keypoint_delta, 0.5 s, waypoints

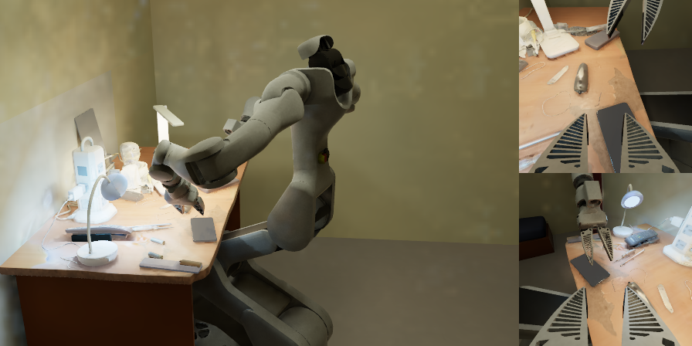R -151 692 1859, -41 57 -71, -86 0 50, 64. L -226 757 1702, 14 74 66, 98 -1 -18, 60. Base. Camera 818, 0 34 94, 100 0 0

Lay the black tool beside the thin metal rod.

R500500500504500498496500502 L459494641485522480493519475
